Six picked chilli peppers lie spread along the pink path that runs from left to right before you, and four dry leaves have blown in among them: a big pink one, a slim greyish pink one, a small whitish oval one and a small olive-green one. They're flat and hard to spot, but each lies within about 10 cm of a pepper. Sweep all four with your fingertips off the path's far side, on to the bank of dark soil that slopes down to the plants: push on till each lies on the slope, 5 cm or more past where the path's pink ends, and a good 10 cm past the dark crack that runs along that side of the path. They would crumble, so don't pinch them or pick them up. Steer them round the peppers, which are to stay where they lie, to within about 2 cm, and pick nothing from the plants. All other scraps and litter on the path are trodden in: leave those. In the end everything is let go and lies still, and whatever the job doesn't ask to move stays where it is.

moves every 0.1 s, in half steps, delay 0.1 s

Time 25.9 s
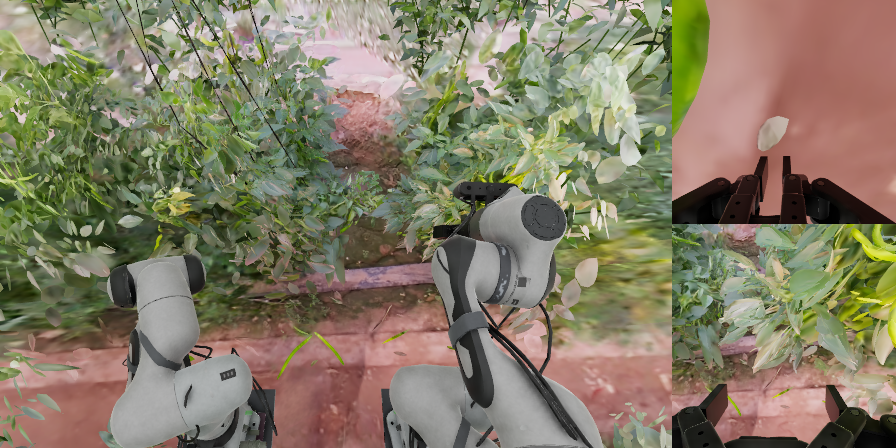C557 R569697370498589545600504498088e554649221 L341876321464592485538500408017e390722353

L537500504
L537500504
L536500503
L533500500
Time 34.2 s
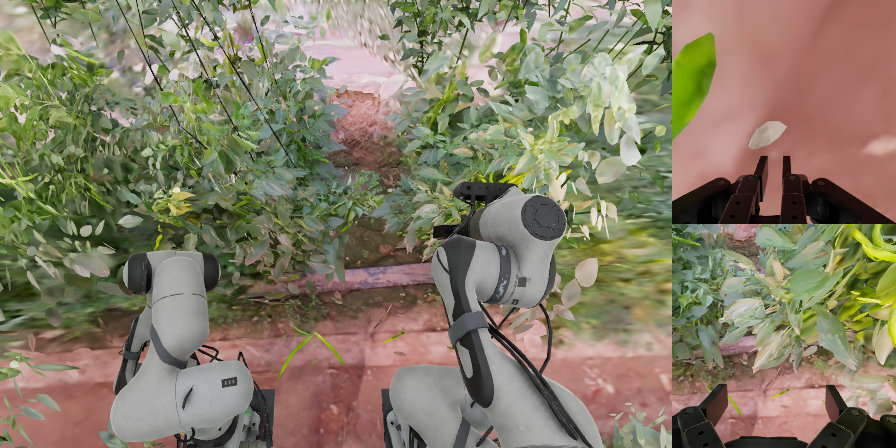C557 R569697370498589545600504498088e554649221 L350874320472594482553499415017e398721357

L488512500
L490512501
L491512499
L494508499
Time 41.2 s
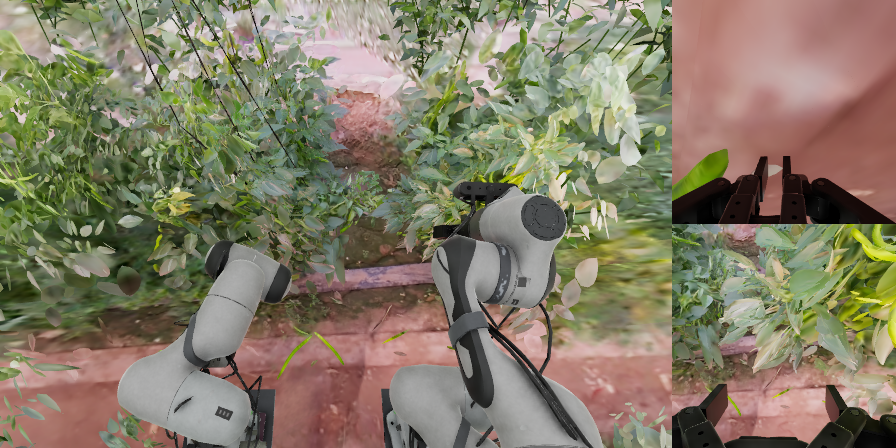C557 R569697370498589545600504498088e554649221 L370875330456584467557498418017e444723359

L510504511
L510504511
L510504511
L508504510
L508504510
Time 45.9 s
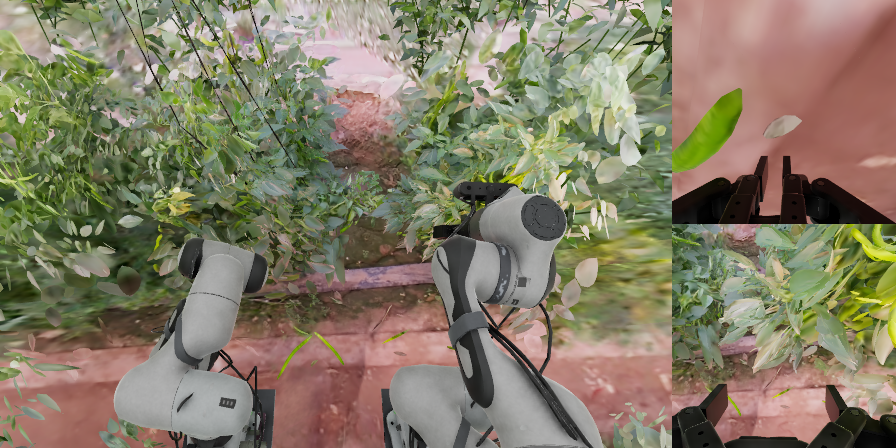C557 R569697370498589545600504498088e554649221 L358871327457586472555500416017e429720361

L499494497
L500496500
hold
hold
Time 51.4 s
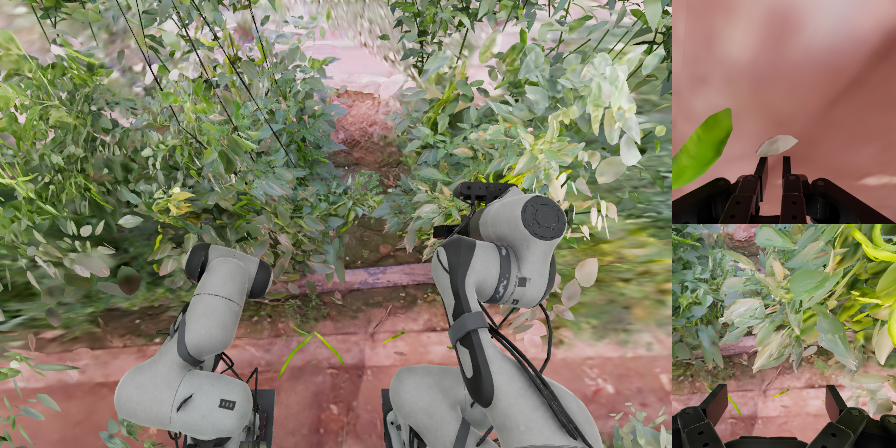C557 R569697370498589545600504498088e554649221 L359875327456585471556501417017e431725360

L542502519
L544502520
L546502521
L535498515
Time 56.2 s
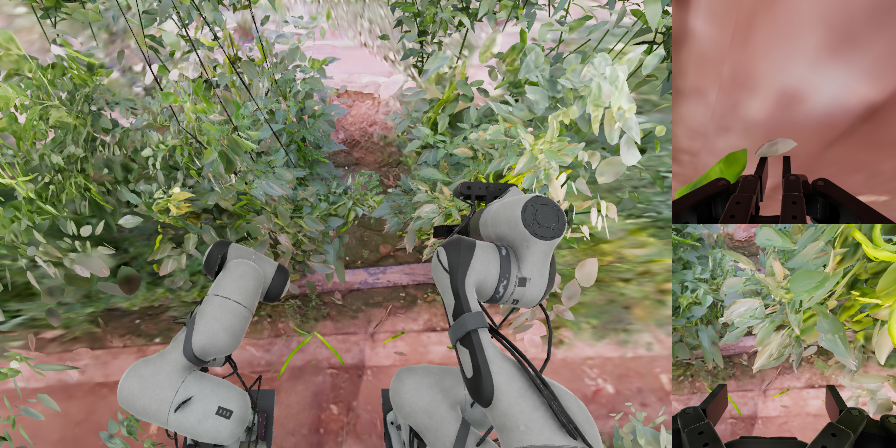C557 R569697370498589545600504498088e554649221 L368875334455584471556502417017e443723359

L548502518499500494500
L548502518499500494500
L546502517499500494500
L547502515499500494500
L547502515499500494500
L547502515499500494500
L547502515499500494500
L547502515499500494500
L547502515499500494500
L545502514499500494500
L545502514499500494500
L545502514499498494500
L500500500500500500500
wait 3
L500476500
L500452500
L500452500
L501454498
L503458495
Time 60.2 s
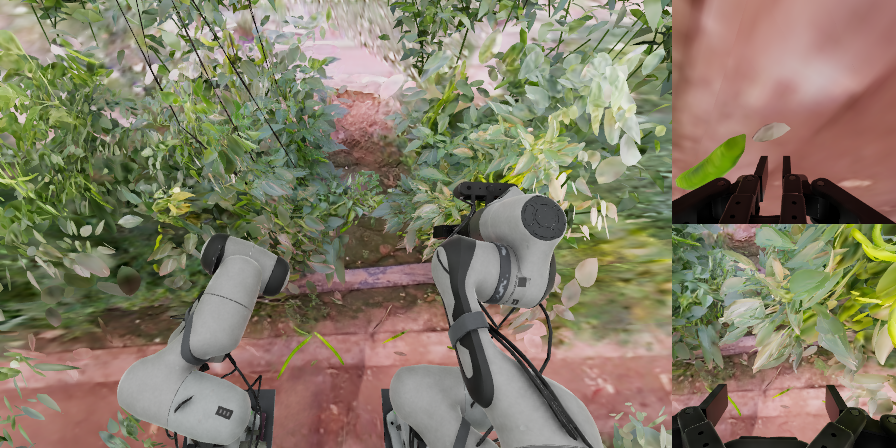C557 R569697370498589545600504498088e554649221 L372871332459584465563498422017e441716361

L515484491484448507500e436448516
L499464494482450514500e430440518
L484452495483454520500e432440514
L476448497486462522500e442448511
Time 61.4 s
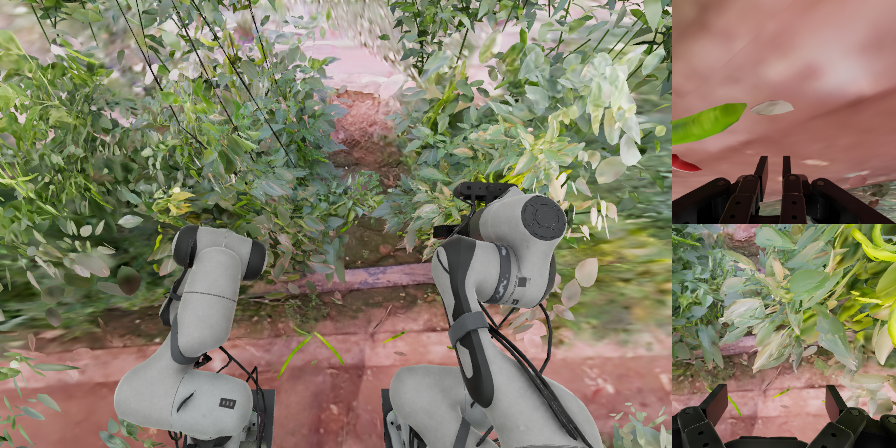C557 R569697370498589545600504498088e554649221 L370865330465573441586500449017e429707363

L502494501
L502496501
L503498499
L504500498
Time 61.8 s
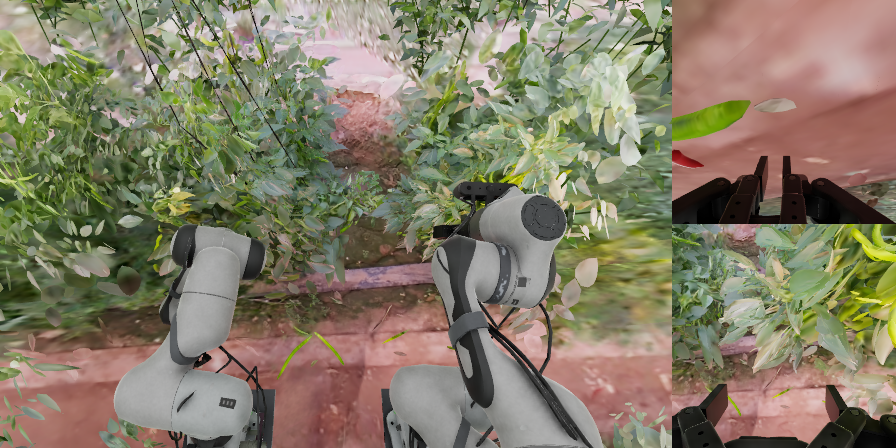C557 R569697370498589545600504498088e554649221 L369864331465573441586500449017e429706363

L505500496
L507500497
L504500498
hold
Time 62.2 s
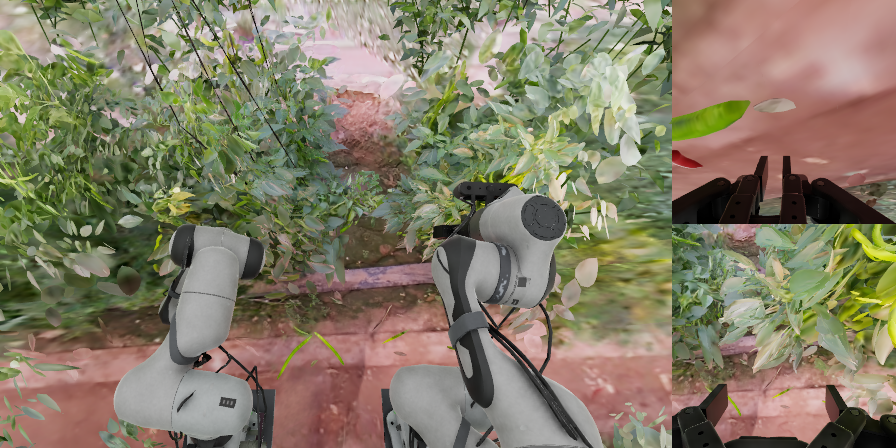C557 R569697370498589545600504498088e554649221 L370864331465573441586500450017e428706363

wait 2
L501516498
L501532498
L500542500
L496550500
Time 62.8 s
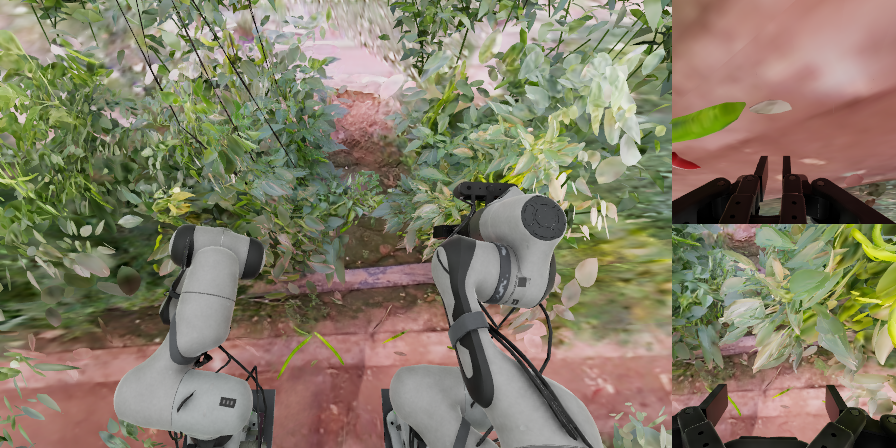C557 R569697370498589545600504498088e554649221 L371865330466573440587499450017e428707363

L492552502
L490550501
L492542502
L492538502
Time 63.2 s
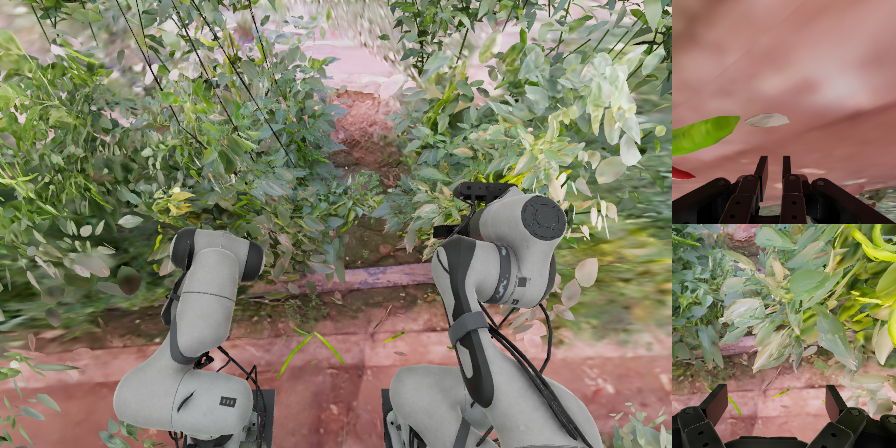C557 R569697370498589545600504498088e554649221 L371869330466573441586499450017e427710363

L493536503
L493534503
L493534503
L492530502
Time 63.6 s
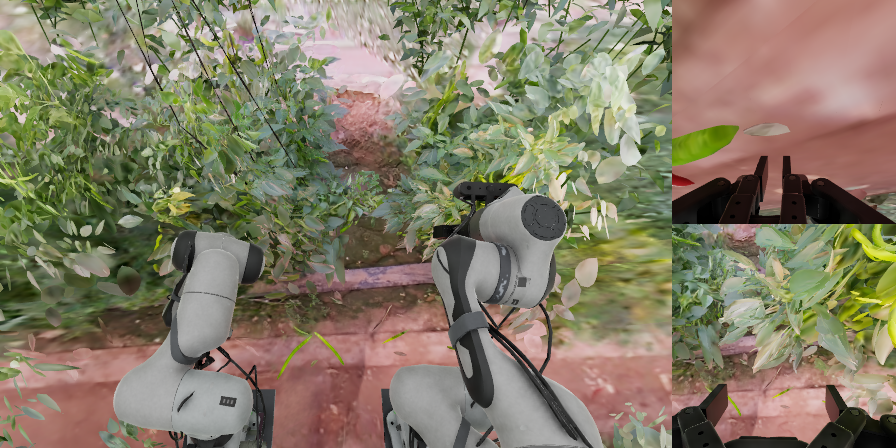C557 R569697370498589545600504498088e554649221 L371871330466573441586499450017e427712363

L493530500
L493528500
L494526501e486524496
L494524501e486522496
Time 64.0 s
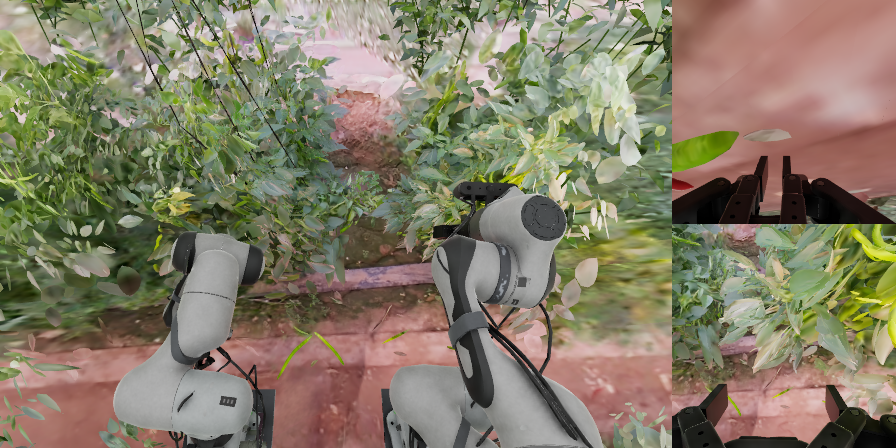C557 R569697370498589545600504498088e554649221 L371872330466573441586499450017e427714363

L494524501
L493522500
L493520500
L496518500
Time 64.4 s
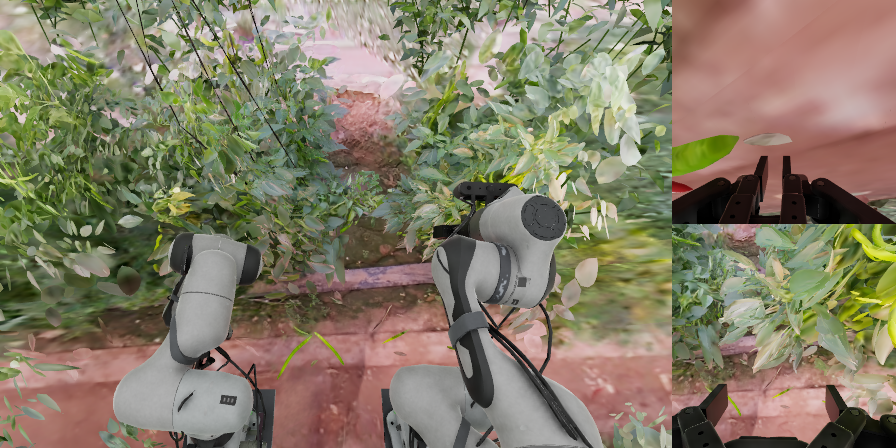C557 R569697370498589545600504498088e554649221 L371874330466573441587500450017e425714363

L496514500
L498508499
L500500500
hold
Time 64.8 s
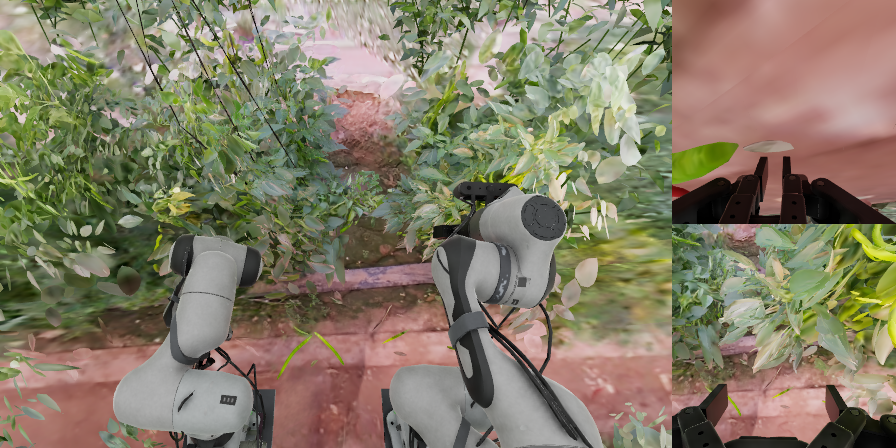C557 R569697370498589545600504498088e554649221 L370875330466573440587500450017e425716362

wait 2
Le500500500
L499502502e500500500
Le500502500
Le500502500
hold
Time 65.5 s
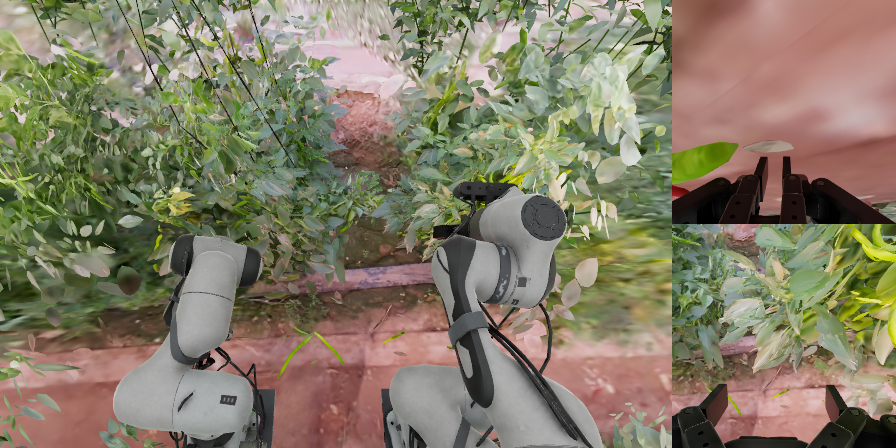C557 R569697370498589545600504498088e554649221 L370875330465572440586500450017e425716362

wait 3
L501502503
L503502507
L508502510
L512502515
L514502518
L517502522
L518502523
L520502524
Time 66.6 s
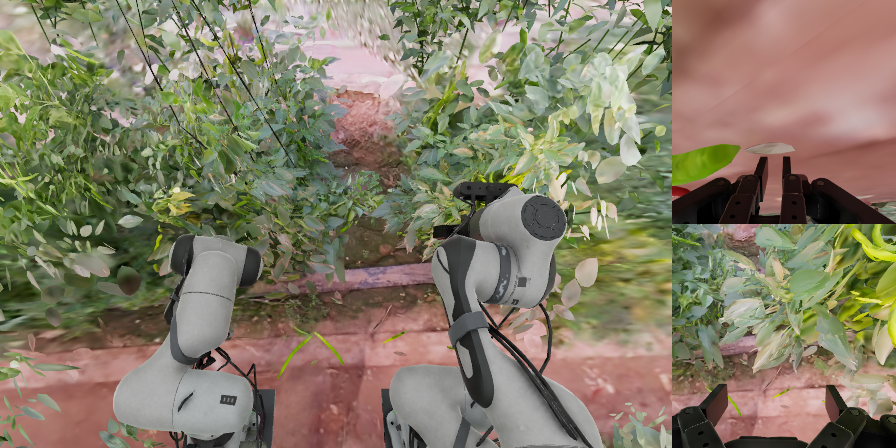C557 R569697370498589545600504498088e554649221 L371875331465572440587500450017e425716362

L524502526
L524502529
L526502530e502490501
L526502530e499490502
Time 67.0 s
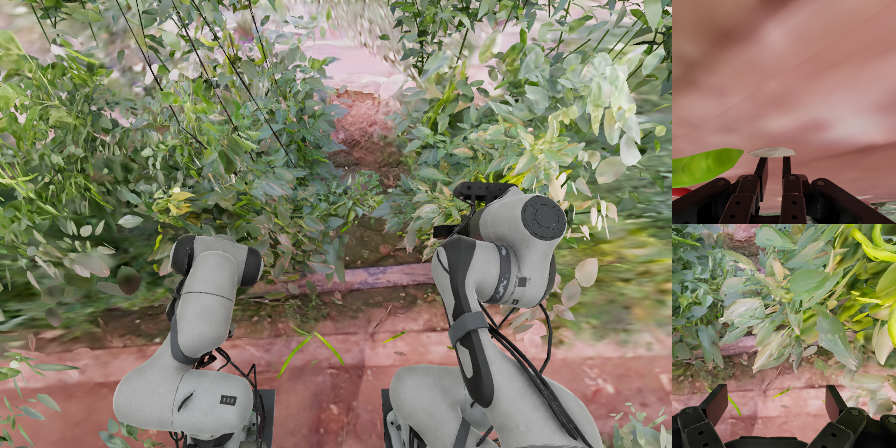C557 R569697370498589545600504498088e554649221 L371875333465572440586500450017e426716362

L526502530
L528502531
L528502531505500496500
L529502532505500496500
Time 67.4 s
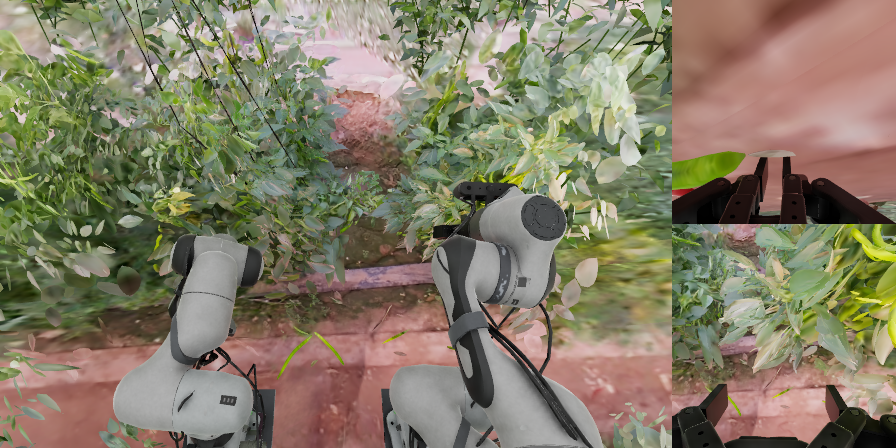C557 R569697370498589545600504498088e554649221 L372875334464571439586500449017e426716362

L523498524505500496500
L518494513505500496500
L514498508506500494500
L511504505506500494500
L513504506506500494500
L515502510506500494500
L518502513505500496500
L520502517505500496500
L524502522505500496500e487486501
L526502526505500496500e487486501
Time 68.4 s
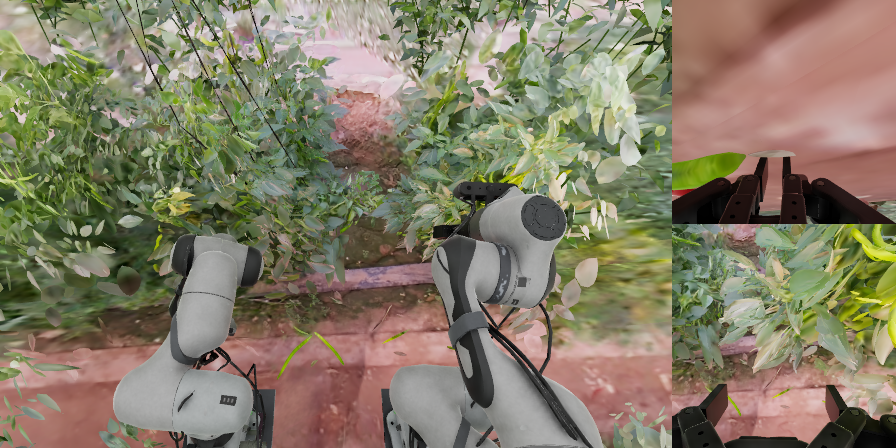C557 R569697370498589545600504498088e554649221 L372875335463571439586501449017e426716362

L528502531506498494500
L530502535506498494500
L533502537506494494500
L536504541506490494500
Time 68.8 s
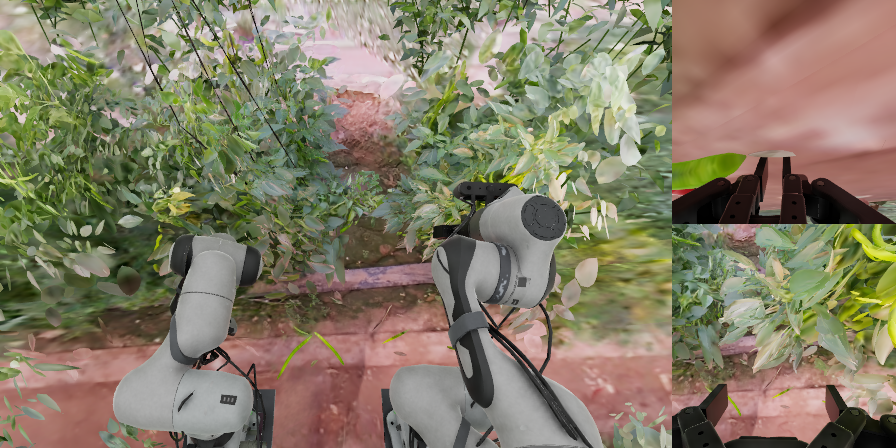C557 R569697370498589545600504498088e554649221 L373875335463570439586501449017e425715362

L537504542506484494500
L537504539507478493500
L537504539507476493500
L537504539507472493500
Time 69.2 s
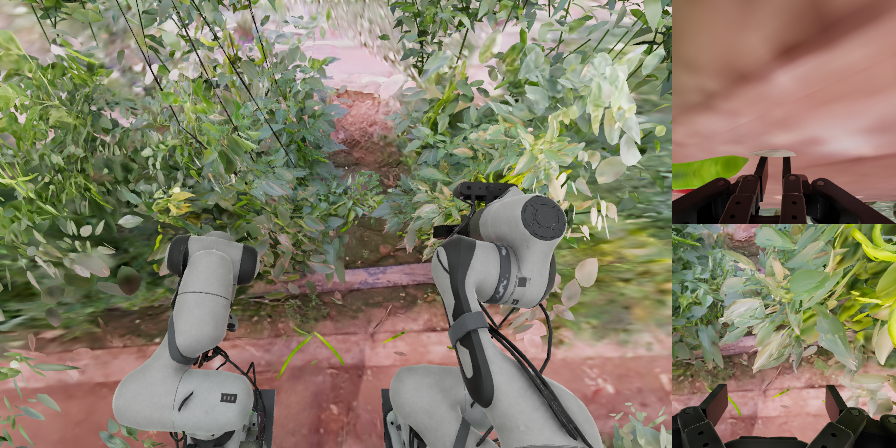C557 R569697370498589545600504498088e554649221 L374875338467570437589501454017e422715362

L537504539507474493500
L536504537507474493500
L527500524507494493500
L520496510506514494500
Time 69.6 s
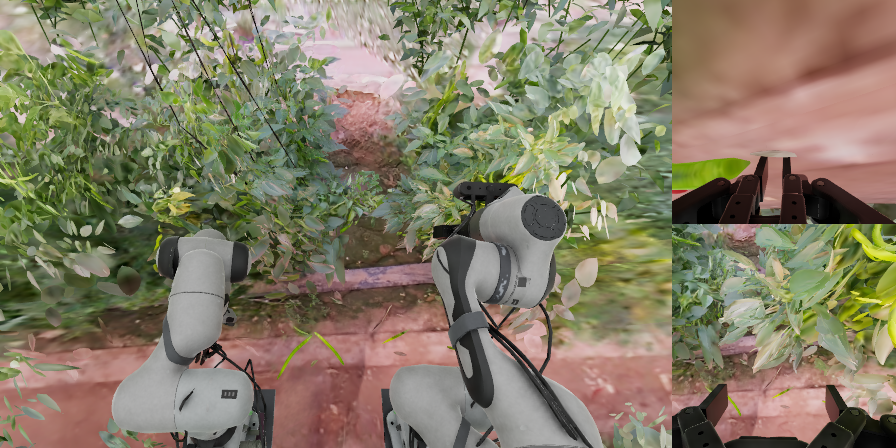C557 R569697370498589545600504498088e554649221 L375875340473571434593501463017e419714362

L515500502506522494500
L512506500506526494500
L515504502506518494500
L517504506503508495500
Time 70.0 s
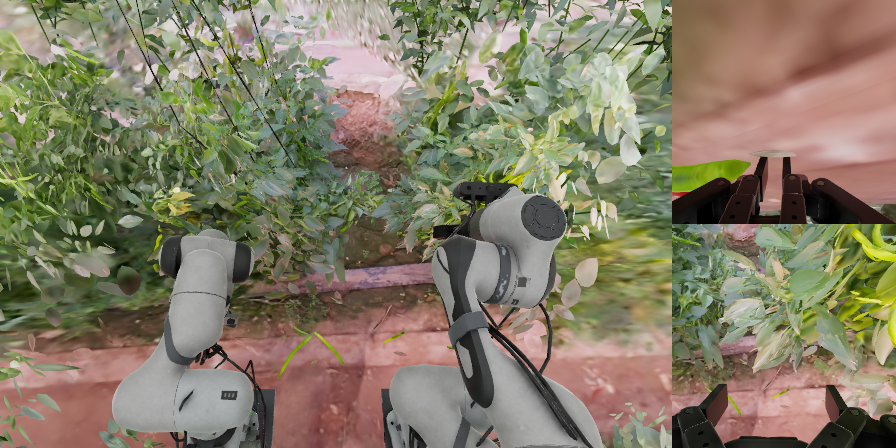C557 R569697370498589545600504498088e554649221 L375875340468571437590501456017e420714362

L520504510503496495500
L522504514503488495500e479492499
L524504518503482495500
L527504521503476495500
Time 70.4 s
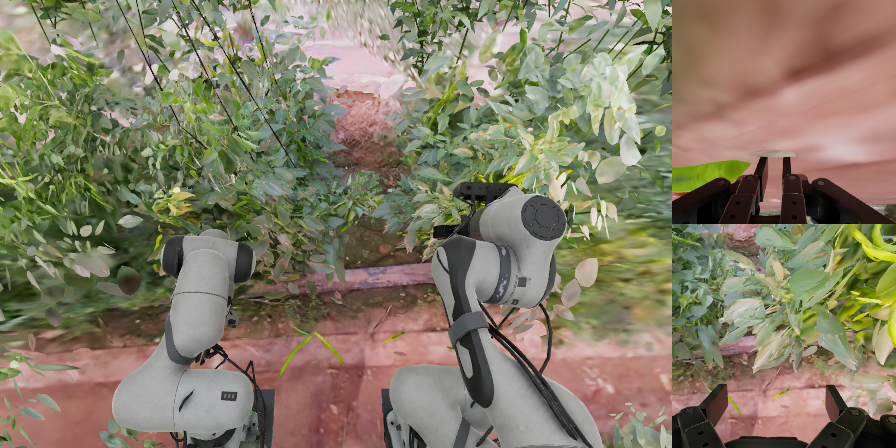C557 R569697370498589545600504498088e554649221 L375875340469571437590501457017e420714362

L529504525504474493500
L532504532506472494500
L533504535506472494500
L535504538506472494500
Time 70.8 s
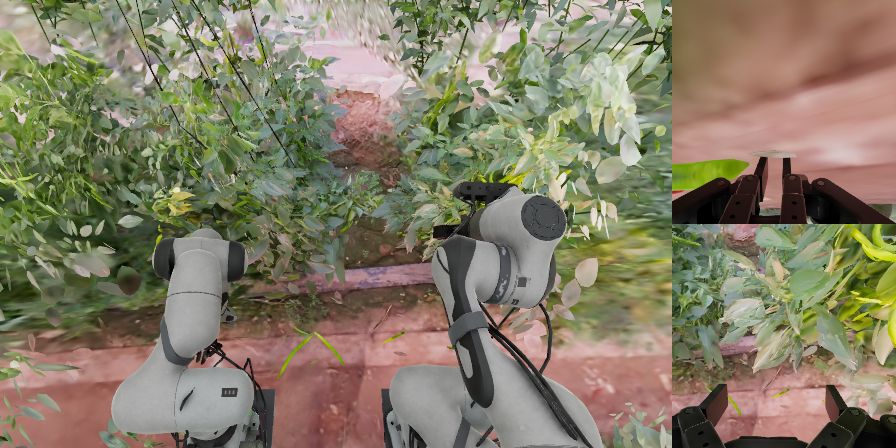C557 R569697370498589545600504498088e554649221 L376875340476570433595501467017e415714362

L536504541508472495500
L536504541508470495500
L533504537506470494500
L530502531506470494500
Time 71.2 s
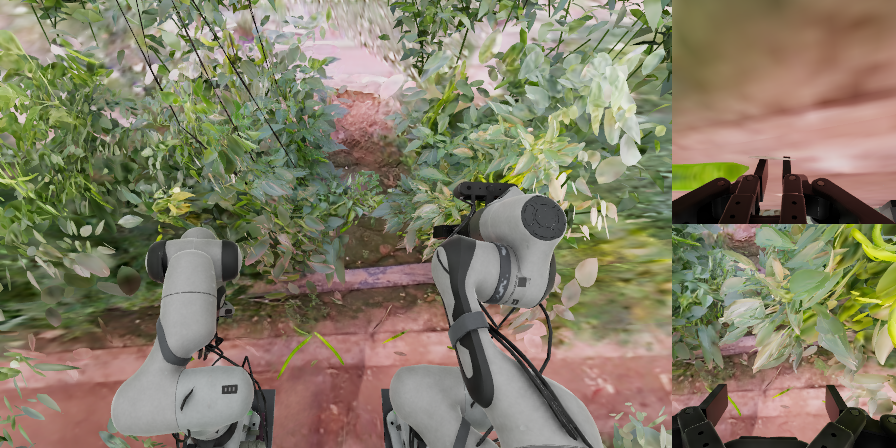C557 R569697370498589545600504498088e554649221 L378875345484571432598502479017e411714361

L528502527503472495500
L526502523503474495500
L524502518503480495500
L522502509500486496500
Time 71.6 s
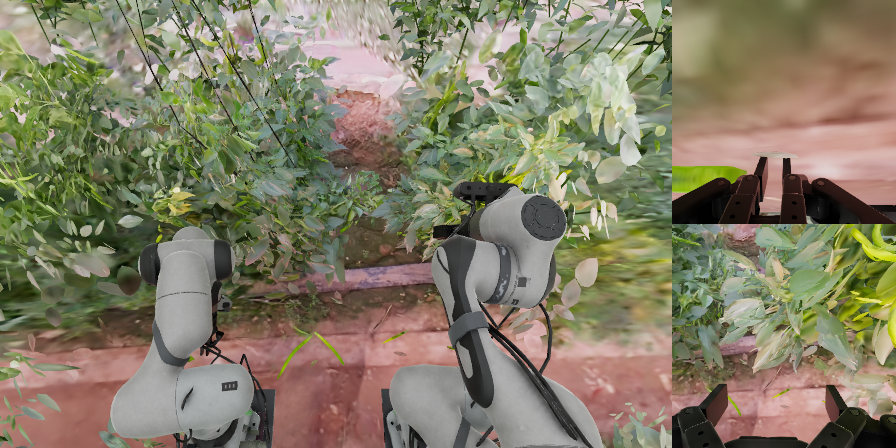C557 R569697370498589545600504498088e554649221 L379875348491572432599501489017e408714361

L520502505500490496500
L521502504500492496500
L521502504500494496500
L521502504500494496500
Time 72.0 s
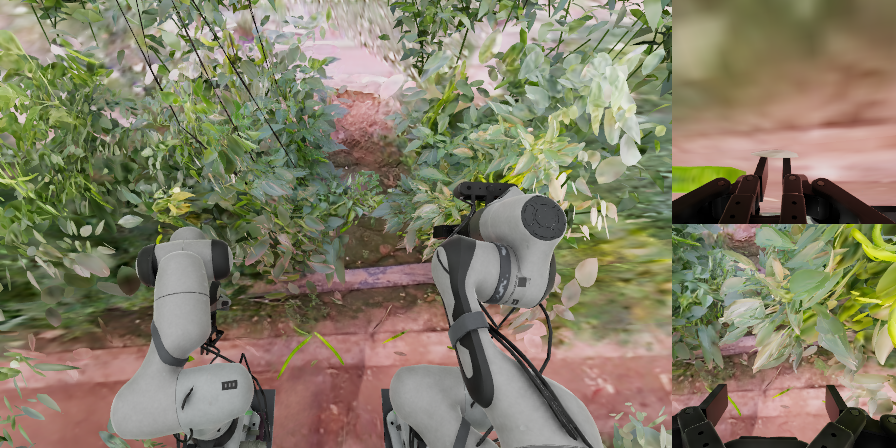C557 R569697370498589545600504498088e554649221 L379875348493572431600501491017e407714360

L520502503
L513502501
L510502499
L508502498
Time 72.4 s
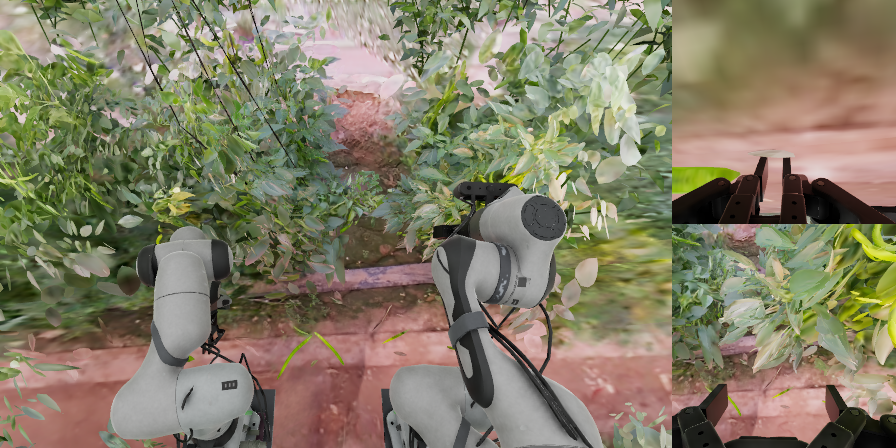C557 R569697370498589545600504498088e554649221 L380875349495573431600501493017e407714360

L506502499
L504502498
hold
hold
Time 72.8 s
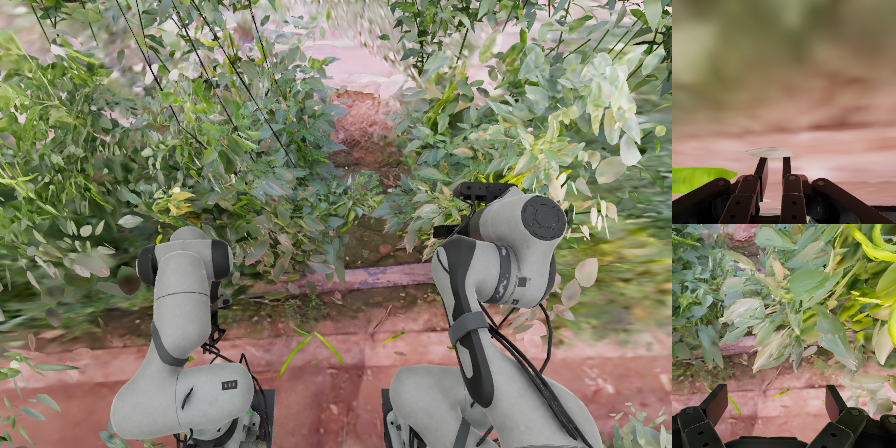C557 R569697370498589545600504498088e554649221 L381875349495573431600500493017e407714360

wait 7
L496498488500514500500
L490494478500528500500
L489498472502534501500
L486504470501536503500
